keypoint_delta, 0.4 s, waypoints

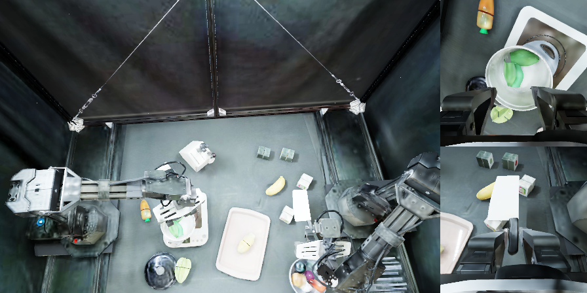R 266 895 124, -4 70 71, 100 2 4, 14. L -154 878 153, -24 96 -13, 83 28 49, 45. Camera 1009, -2 91 42, 100 2 0

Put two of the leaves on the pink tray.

R500500500514500501486500499 L484571483521500510513507501
